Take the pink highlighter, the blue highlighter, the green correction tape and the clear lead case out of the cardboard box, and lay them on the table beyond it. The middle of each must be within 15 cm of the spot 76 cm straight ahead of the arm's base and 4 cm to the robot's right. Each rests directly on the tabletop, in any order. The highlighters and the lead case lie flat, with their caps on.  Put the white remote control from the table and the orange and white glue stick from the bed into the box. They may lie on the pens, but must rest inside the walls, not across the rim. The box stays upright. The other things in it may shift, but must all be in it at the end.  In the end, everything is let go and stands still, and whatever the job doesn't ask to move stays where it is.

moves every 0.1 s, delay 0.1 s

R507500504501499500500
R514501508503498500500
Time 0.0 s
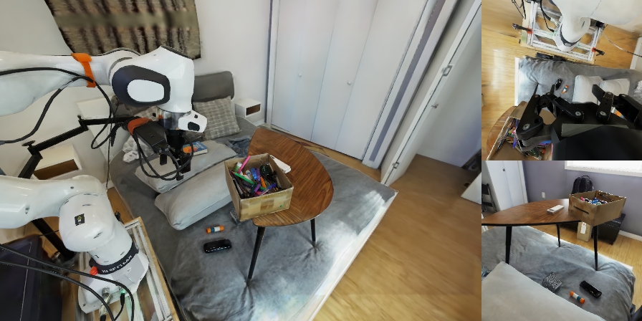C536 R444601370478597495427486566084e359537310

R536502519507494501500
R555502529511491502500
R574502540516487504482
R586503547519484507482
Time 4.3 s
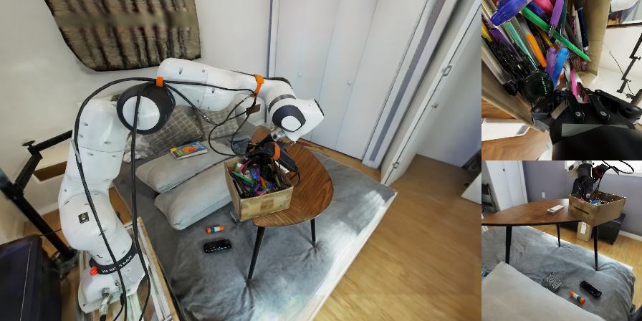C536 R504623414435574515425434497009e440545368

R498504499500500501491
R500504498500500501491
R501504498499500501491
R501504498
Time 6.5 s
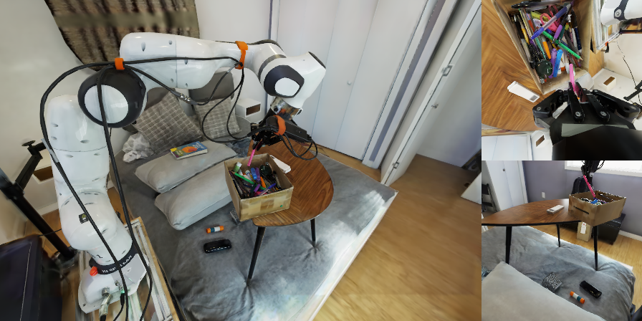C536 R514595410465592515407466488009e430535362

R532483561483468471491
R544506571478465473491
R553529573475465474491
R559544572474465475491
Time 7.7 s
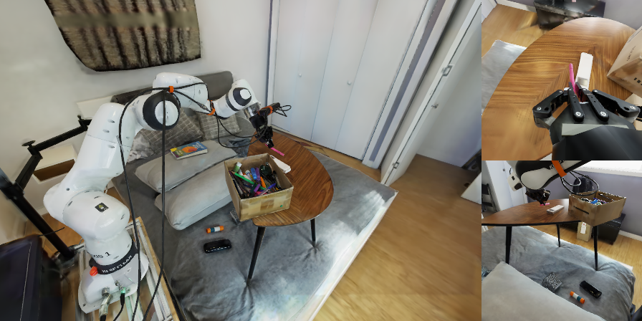C536 R540637465554575463447496415009e428561398

R512518517497492488491
R510507508500497492491
R508500504503500495491
R507501503504500496491
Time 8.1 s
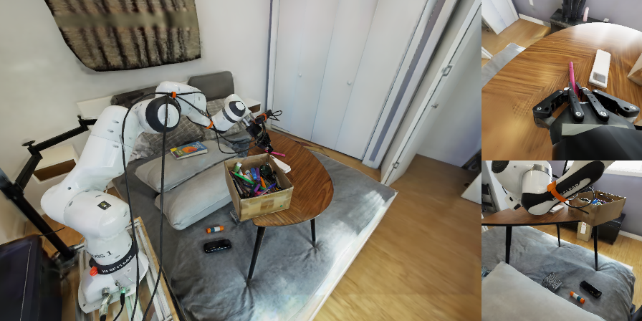C536 R541643468563569464454495411009e426566402

R506501503504501497491
R505501502503501497491
R504500502503501498514
R504499502503501498513
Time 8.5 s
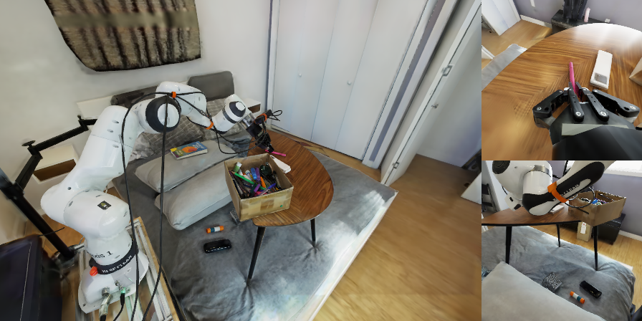C536 R542643469564569465455496411009e426566402

R504499502503501498513
R504496501503502498500
R503496502503502498500
R503496502502502498500
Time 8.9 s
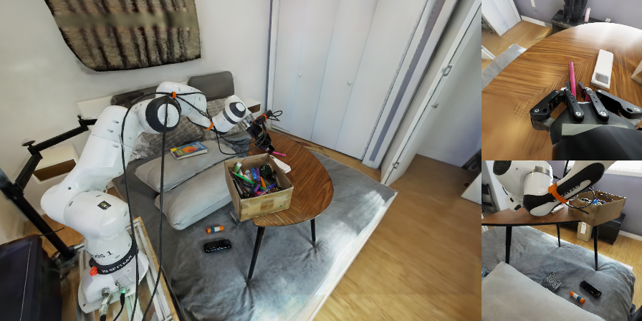C536 R542643469564569465455497411022e426566402

R503496502502501498500
R503496502
R503496502
R501496501
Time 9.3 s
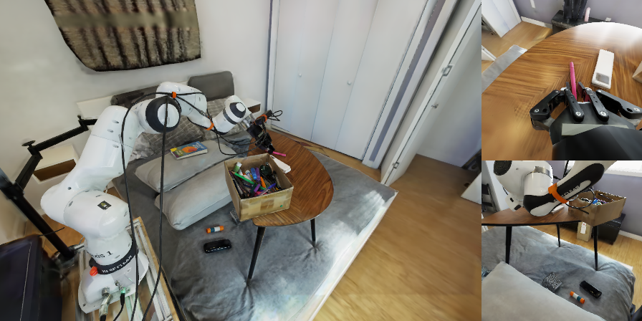C536 R543643469564568465454498411022e426566402

R500496501
R499496502
R499497501
R499497501
